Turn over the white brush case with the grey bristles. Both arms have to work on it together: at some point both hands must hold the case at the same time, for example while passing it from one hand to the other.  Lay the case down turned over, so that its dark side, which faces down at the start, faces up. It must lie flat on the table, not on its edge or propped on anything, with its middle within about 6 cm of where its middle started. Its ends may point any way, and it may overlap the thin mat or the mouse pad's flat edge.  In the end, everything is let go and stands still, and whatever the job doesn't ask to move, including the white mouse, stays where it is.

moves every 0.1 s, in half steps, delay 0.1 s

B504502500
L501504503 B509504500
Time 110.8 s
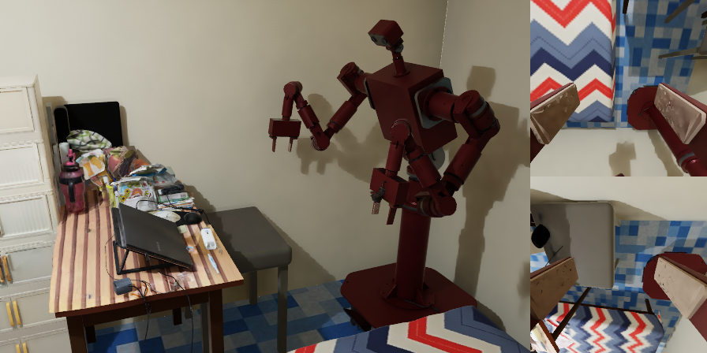C520 R518678818488599498592512537074e565665813 L596676628489599498463498593074e644663625 E500542

L501504503 B513506500
B517507500
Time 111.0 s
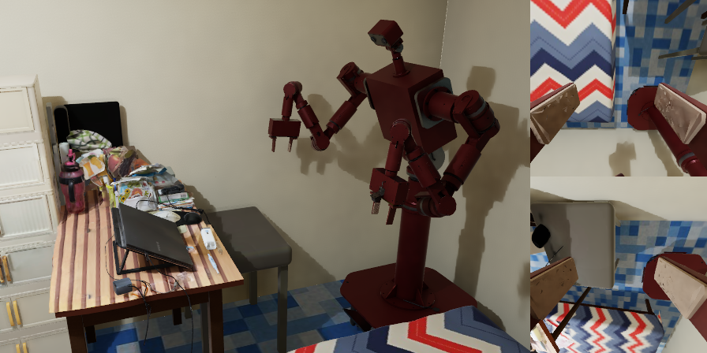C520 R517678818488599498592512537074e564665813 L596676627489599498463498593074e643663624 E500542

B518507500
B518507500
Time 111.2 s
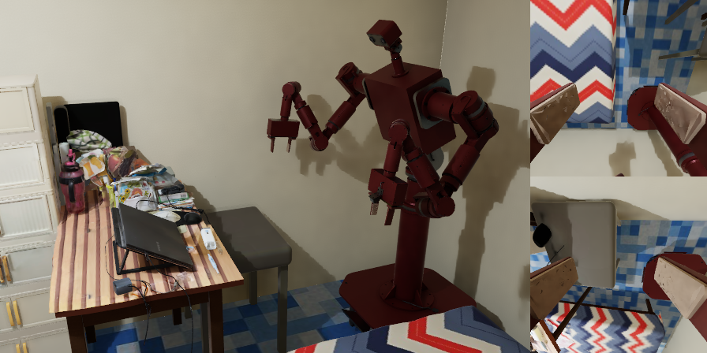C520 R515678816488599498592512537074e562665811 L594676626489599498463498593074e641663622 E500542

B518508500
B517508500
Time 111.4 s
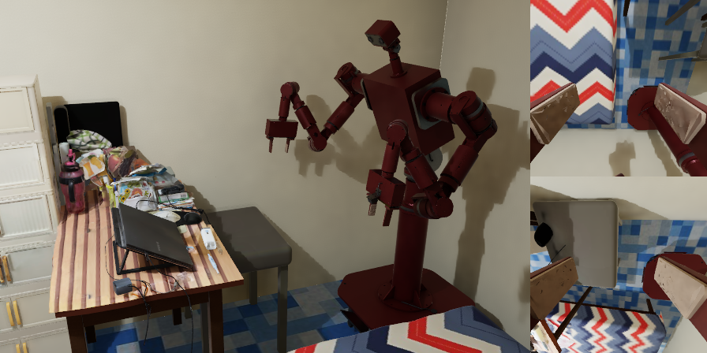C520 R514678814488599498592512537074e561665810 L592676624489599498463498593074e640663621 E500542

B517508500
B517508500
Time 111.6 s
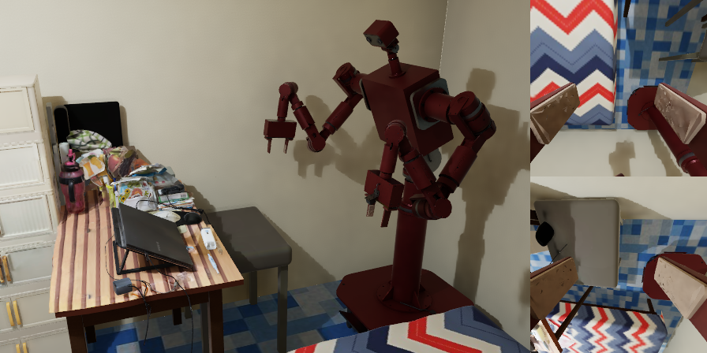C520 R512678813488599498592512537074e559665808 L591676623489599498463498593074e638663619 E500542

B518508500
B518508500
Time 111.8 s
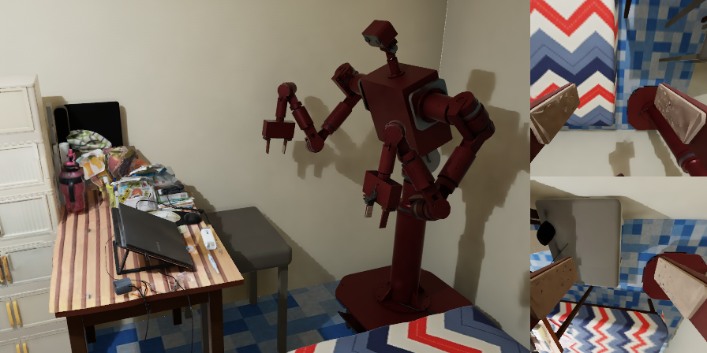C520 R510678811488599498592512537074e557665806 L589676621489599498463498593074e636663618 E500542

B518508500
B518507500
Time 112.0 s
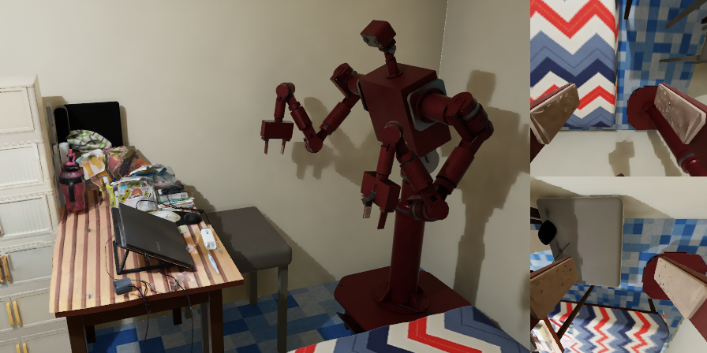C520 R508678809488599498592512537074e555665804 L587676619489599498463498593074e634663616 E500542

B518507500
B518507500
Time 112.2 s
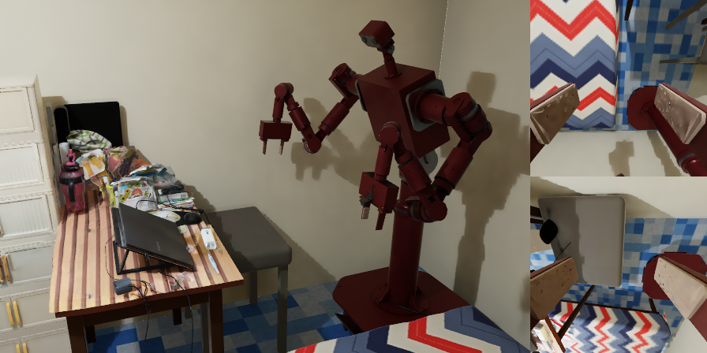C520 R507678808488599498592512537074e554665803 L585676618489599498463498593074e633663614 E500542

B517508500
B517508500
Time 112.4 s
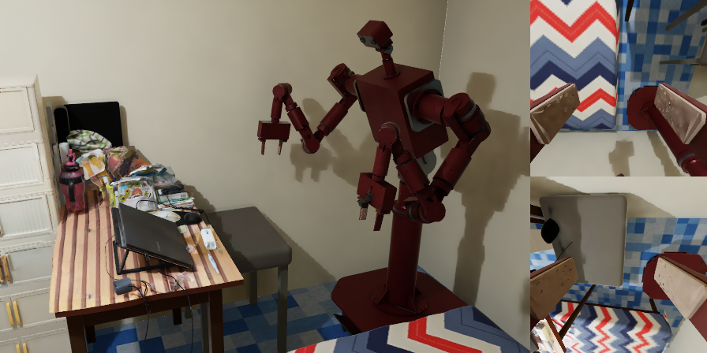C520 R505678806488599498592512537074e552665801 L583676616489599498463498593074e631663613 E500542

B517508500
B518508500
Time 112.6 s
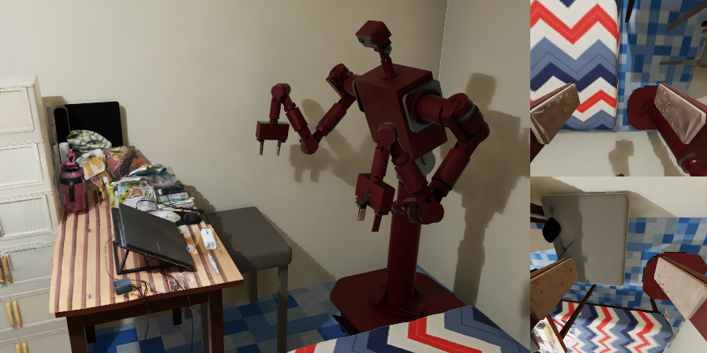C520 R503678804488599498592512537074e550665800 L582676614489599498463498593074e629663611 E500542

B518508500
B518508500
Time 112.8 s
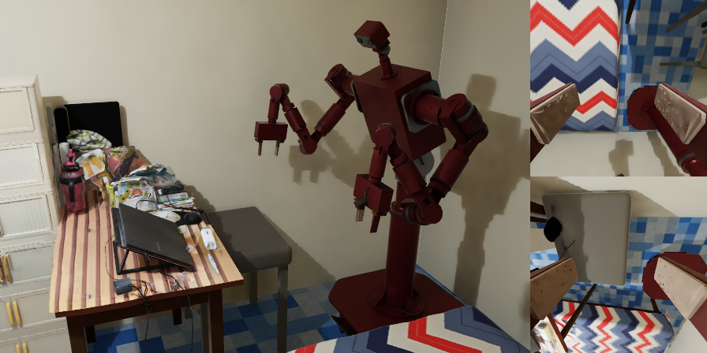C520 R501678803488599498592512537074e548665798 L580676613489599498463498593074e627663609 E500542

B518508500
B517508500
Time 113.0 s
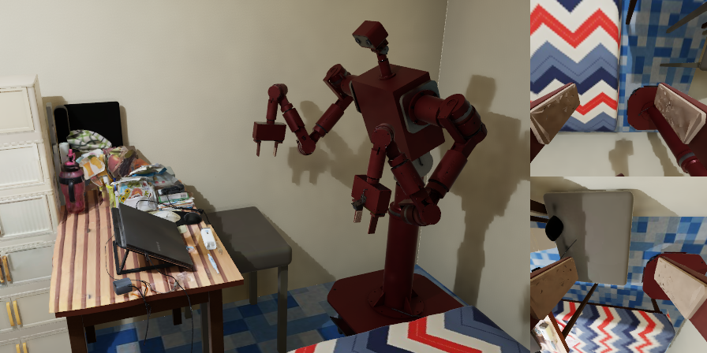C520 R500678801488599498592512537074e547665796 L578676611489599498463498593074e626663608 E500542

B517508500
B517507500
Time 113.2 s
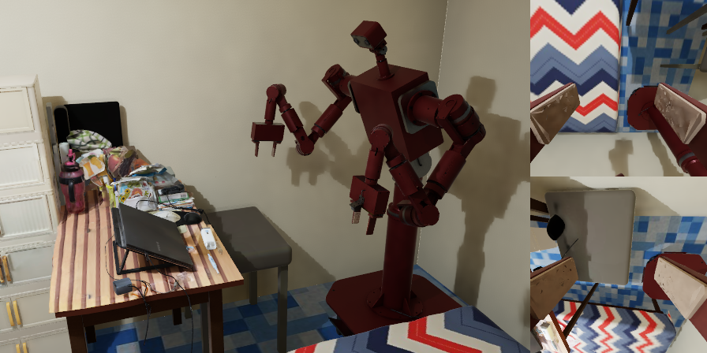C520 R498678799488599498592512537074e545665794 L576676609489599498463498593074e624663606 E500542

B518507500
B518507500
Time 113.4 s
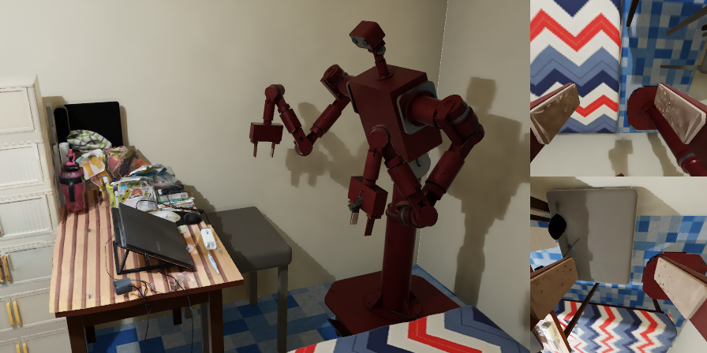C520 R496678798488599498592512537074e543665793 L575676607489599498463498593074e622663604 E500542

B518508500
B518508500
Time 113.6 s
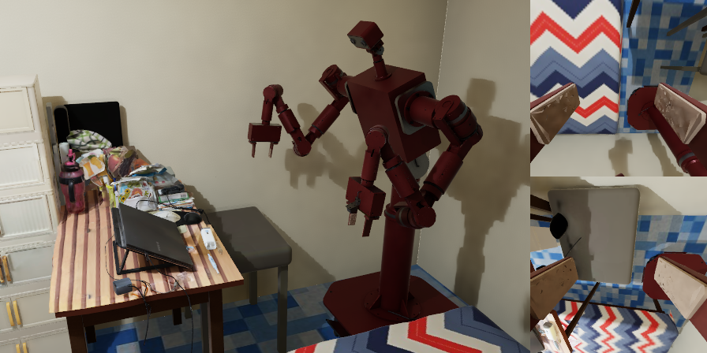C520 R494678796488599498592512537074e541665791 L573676606489599498463498593074e620663603 E500542

B517508500
B517508500
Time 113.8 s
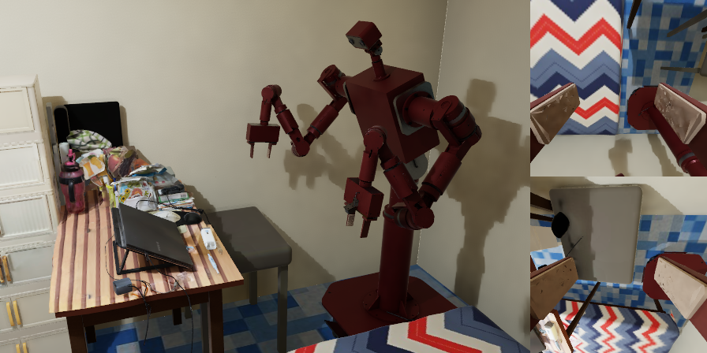C520 R493678794488599498592512537074e539665789 L571676604489599498463498593074e619663601 E500542

B517508500
B518508500
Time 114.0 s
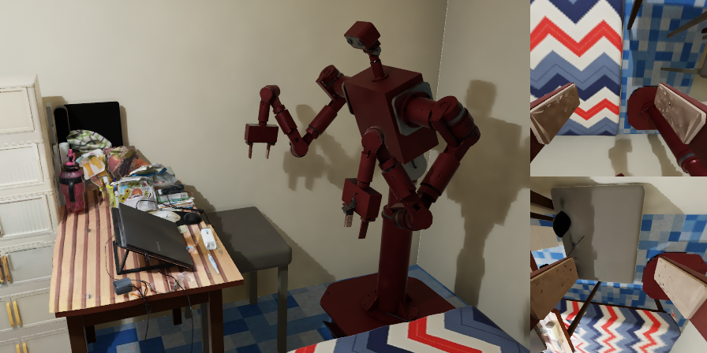C520 R491678793488599498592512537074e538665788 L569676602489599498463498593074e617663599 E500542

B518508500
B518508500
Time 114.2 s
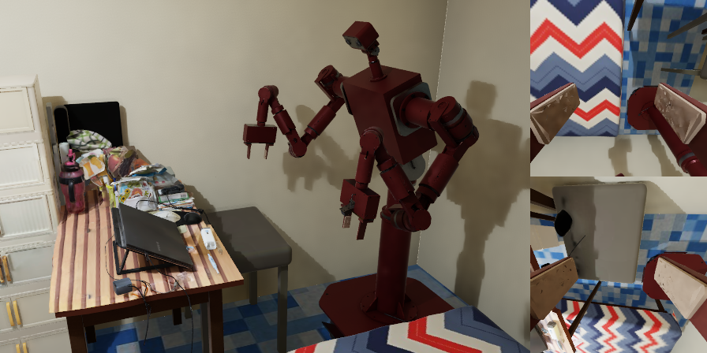C520 R489678791488599498592512537074e536665786 L568676601489599498463498593074e615663598 E500542

B518508500
B517507500
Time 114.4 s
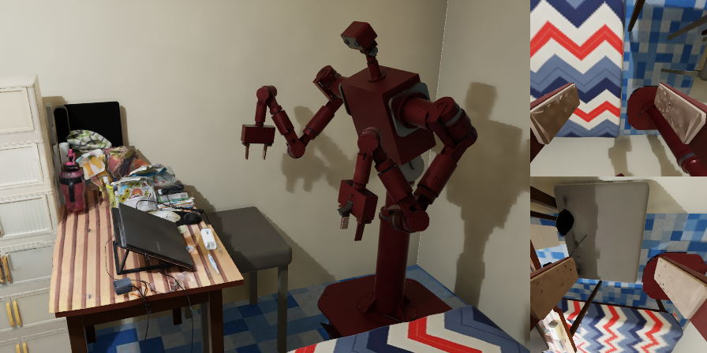C520 R487678789488599498592512537074e534665784 L566676599489599498463498593074e613663596 E500542

B517507500
B517507500
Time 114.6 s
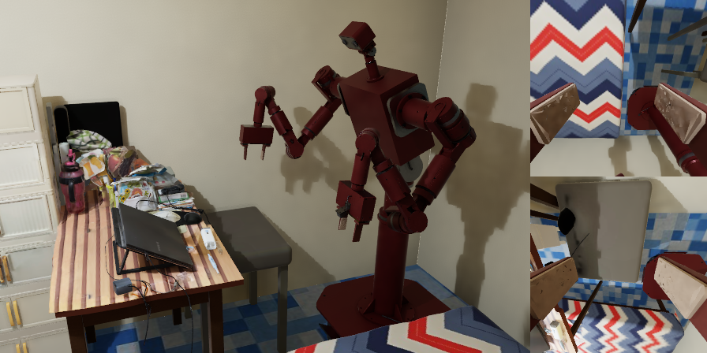C520 R486678787488599498592512537074e532665783 L564676597489599498463498593074e612663594 E500542

B518508500
B518508500
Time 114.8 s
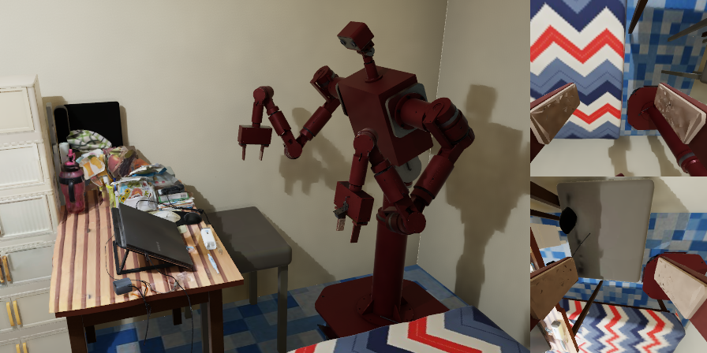C520 R484678786488599498592512537074e531665781 L562676596489599498463498593074e610663593 E500542

B518508500
B518508500
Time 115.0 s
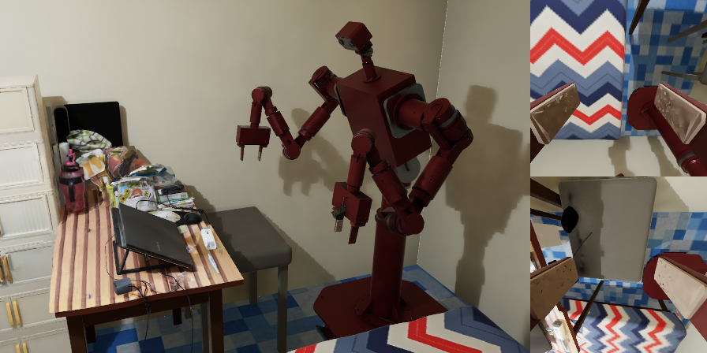C520 R482678784488599498592512537074e529665779 L561676594489599498463498593074e608663591 E500542

B518508500
B517508500
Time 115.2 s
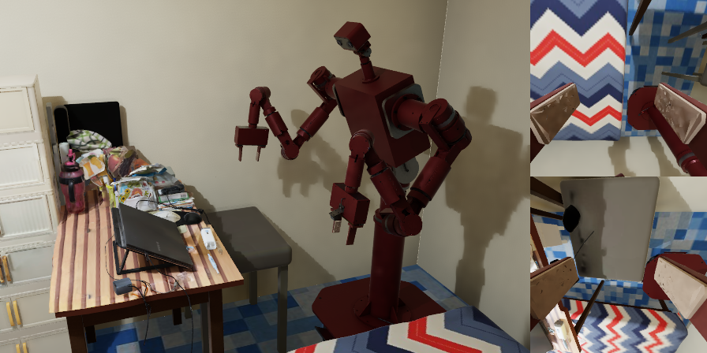C520 R480678782488599498592512537074e527665778 L559676592489599498463498593074e606663589 E500542

B517508500
B517508500
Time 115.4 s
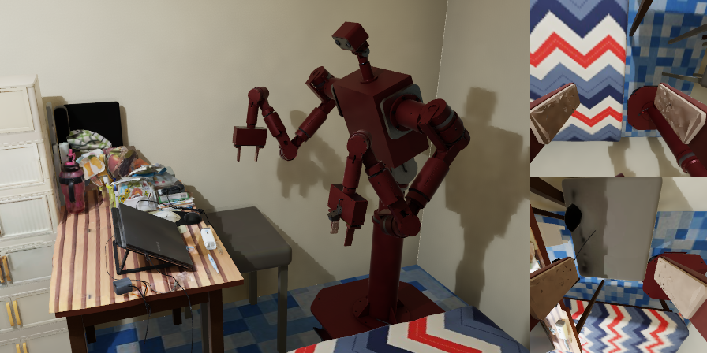C520 R478678781488599498592512537074e525665776 L557676591489599498463498593074e604663587 E500542

B518507500
B518507500
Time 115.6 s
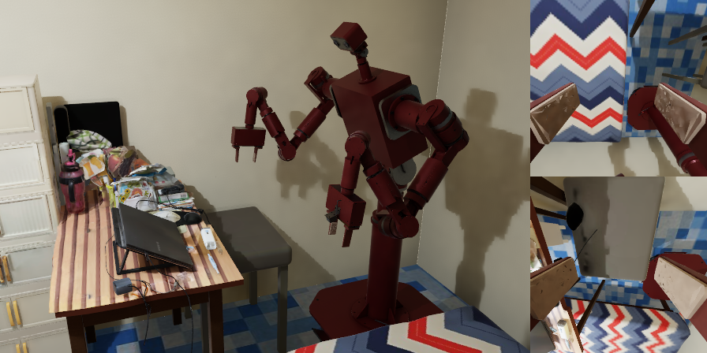C520 R477678779488599498592512537074e524665774 L555676589489599498463498593074e603663586 E500542

B518507500
B518508500
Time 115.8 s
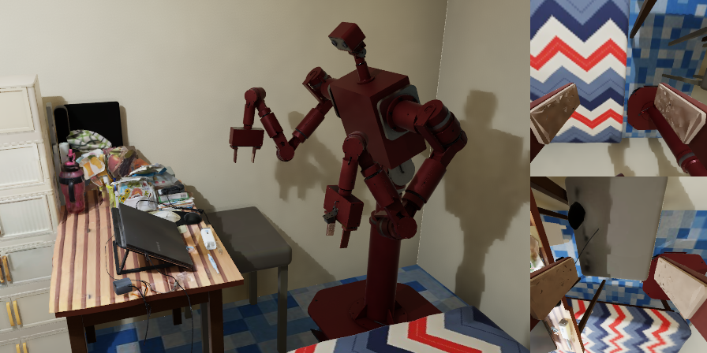C520 R475678778488599498592512537074e522665773 L553676587489599498463498593074e601663584 E500542

B518508500
B517508500
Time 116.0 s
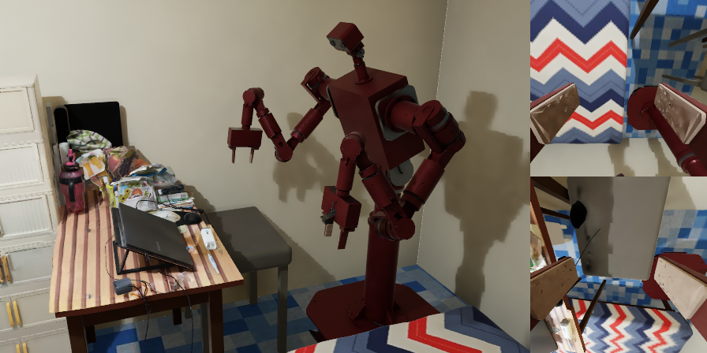C520 R473678776488599498592512537074e520665771 L552676586489599498463498593074e599663582 E500542

B517508500
B517508500
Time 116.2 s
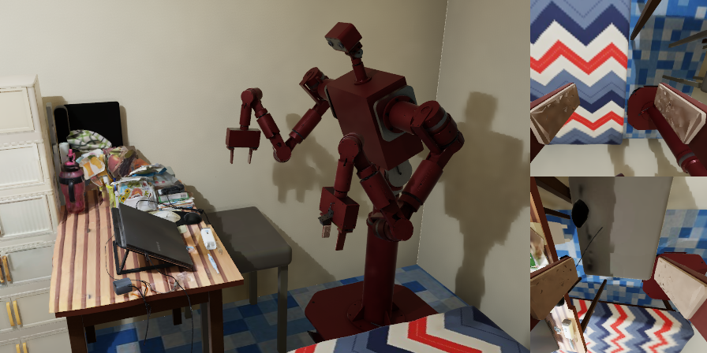C520 R471678774488599498592512537074e518665769 L550676584489599498463498593074e597663581 E500542

B518508500
B518508500
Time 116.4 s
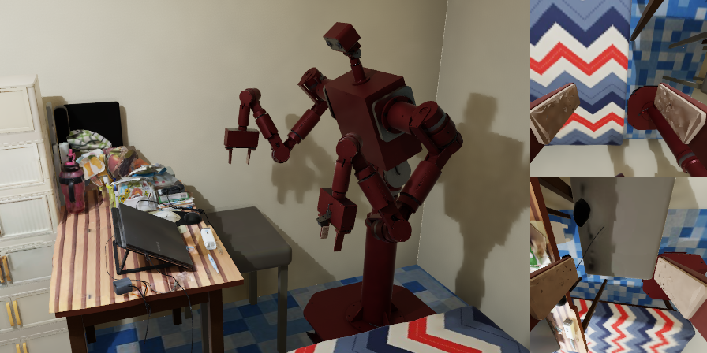C520 R470678772488599498592512537074e517665768 L548676582489599498463498593074e596663579 E500542

B518508500
B518508500
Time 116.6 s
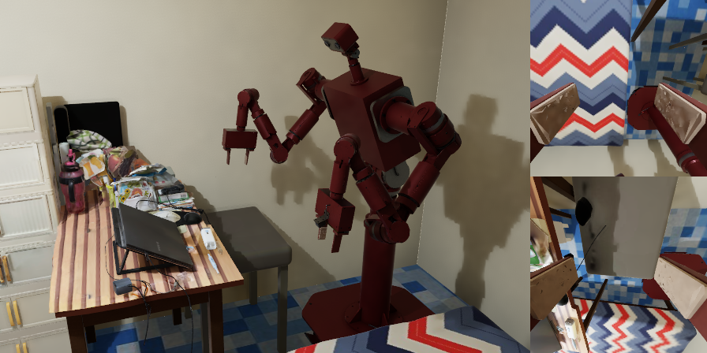C520 R468678771488599498592512537074e515665766 L546676581489599498463498593074e594663577 E500542

B518507500
B517507500
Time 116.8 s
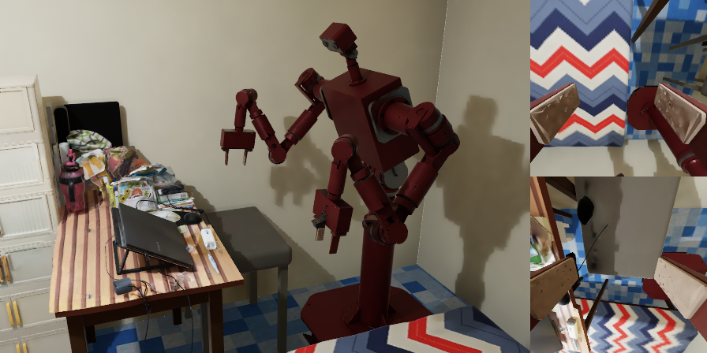C520 R466678769488599498592512537074e513665764 L545676579489599498463498593074e592663576 E500542

B517507500
B517508500
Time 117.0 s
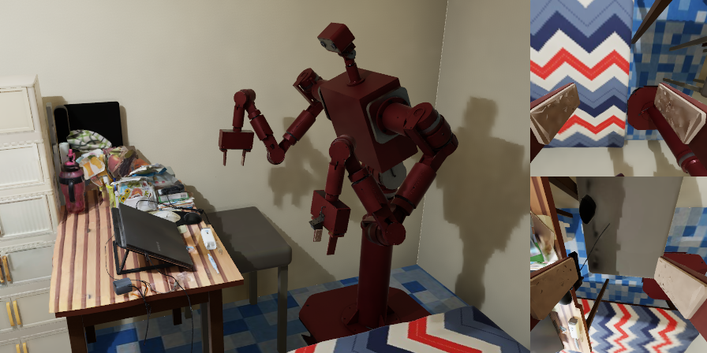C520 R464678767488599498592512537074e511665763 L543676577489599498463498593074e590663574 E500542

B518508500
B518508500
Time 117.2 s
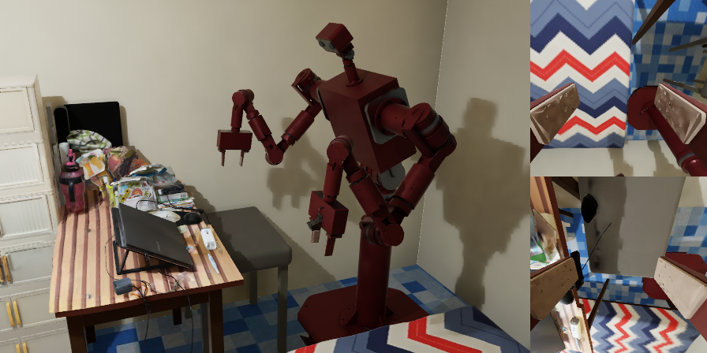C520 R463678766488599498592512537074e510665761 L541676576489599498463498593074e589663572 E500542

B518508500
B518508500
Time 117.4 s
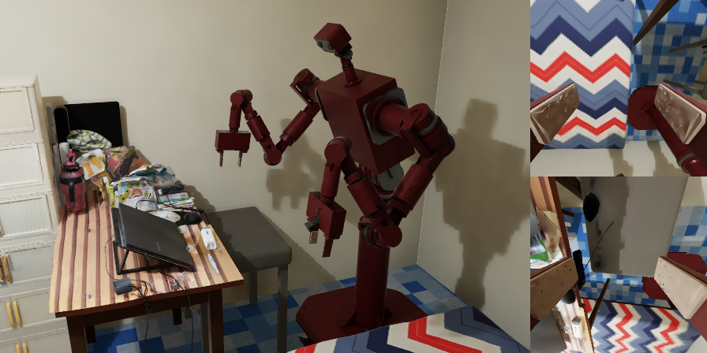C520 R461678764488599498592512537074e508665759 L539676574489599498463498593074e587663571 E500542

B517508500
B517508500
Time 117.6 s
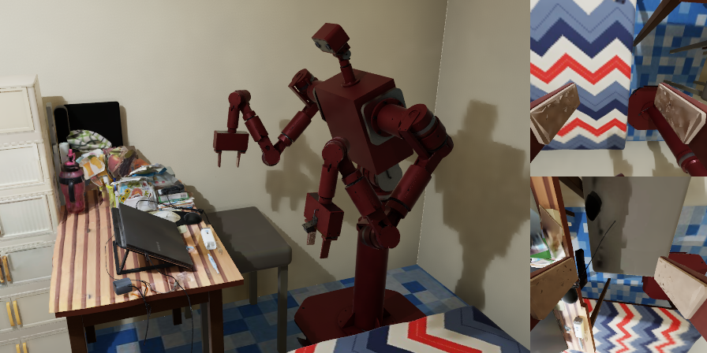C520 R459678762488599498592512537074e506665758 L538676572489599498463498593074e585663569 E500542

B517508500
B518508500
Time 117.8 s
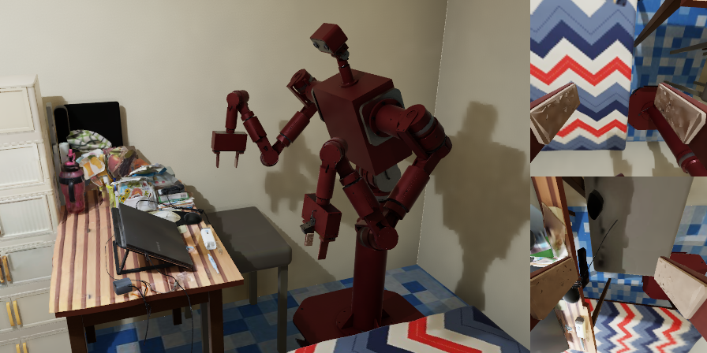C520 R457678761488599498592512537074e504665756 L536676570489599498463498593074e583663567 E500542

B518507500
B518507500
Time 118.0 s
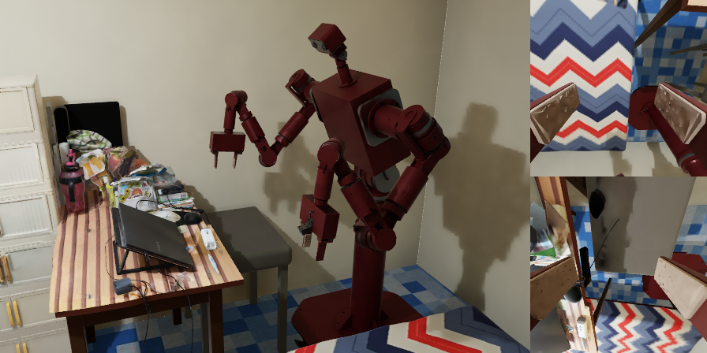C520 R456678759488599498592512537074e503665754 L534676569489599498463498593074e582663566 E500542

B518507500
B518508500
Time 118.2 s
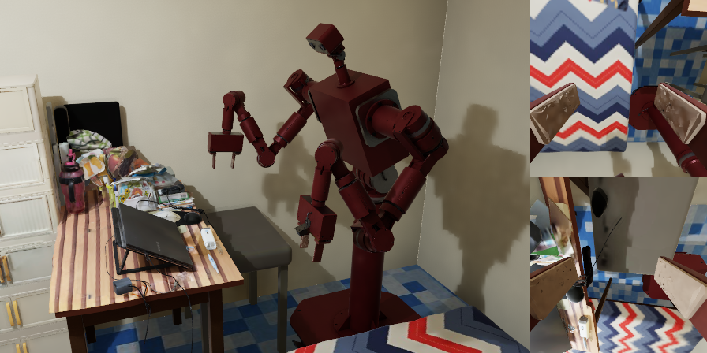C520 R454678757488599498592512537074e501665753 L532676567489599498463498593074e580663564 E500542

B518508500
B517508500
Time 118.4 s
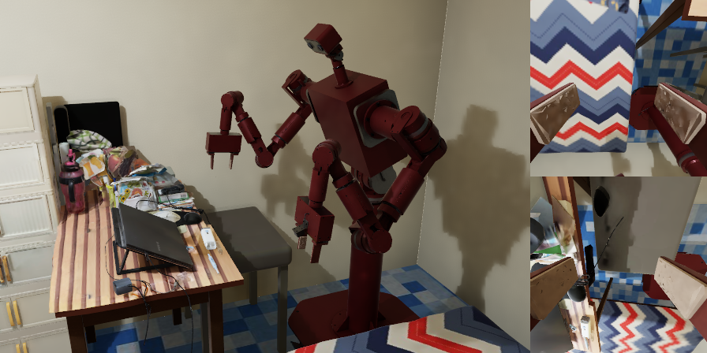C520 R452678756488599498592512537074e499665751 L530676566489599498463498593074e578663562 E500542

B517508500
B517508500
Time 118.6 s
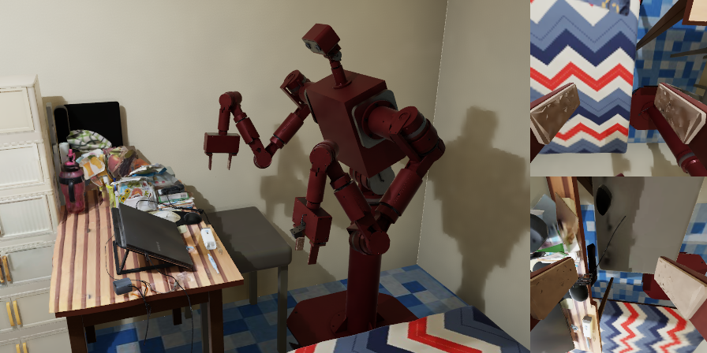C520 R450678754488599498592512537074e497665749 L529676564489599498463498593074e576663561 E500542

B518508500
B513506500
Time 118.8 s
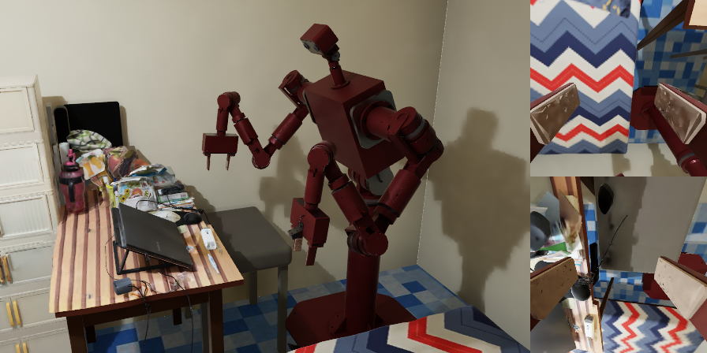C520 R448678752488599498592512537074e495665747 L527676562489599498463498593074e575663559 E500542

B509504500
hold
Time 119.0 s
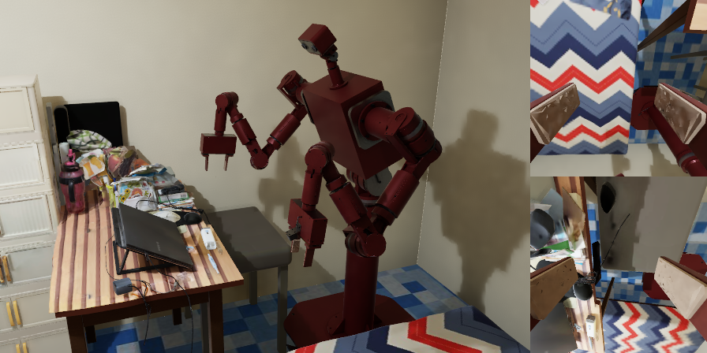C520 R447678751488599498592512537074e494665746 L526676561489599498463498593074e573663558 E500542

hold
hold
